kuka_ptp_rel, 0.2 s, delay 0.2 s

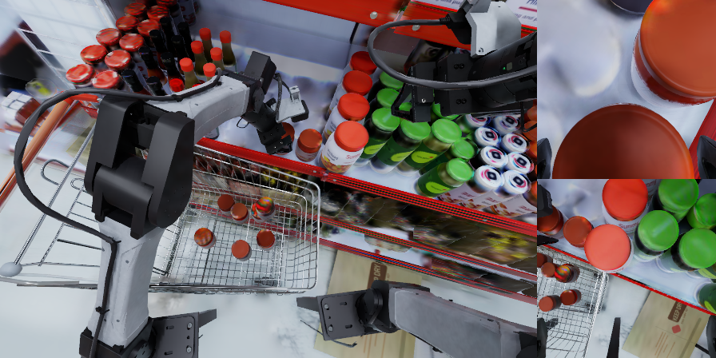R joints -12 78 99 -84 -6 -11, 278 -272 314, 47 0 -88, 1 -100 1, 96. L joints -29 136 108 -37 26 45, 442 -105 44, 12 -57 -82, -98 -17 -2, 92. Camera 56 6 562, 44 -10 -89, -11 -99 5

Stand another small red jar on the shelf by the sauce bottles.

R: PTP_REL {A1 5.98, A2 -3.87, A3 -8.86, A4 6.41, A5 3.08, A6 5.03}
R: GRIP(92.4)
L: PTP_REL {A1 0.97, A2 -4.62, A3 -2.89, A4 -2.44, A5 -1.18, A6 -1.50}
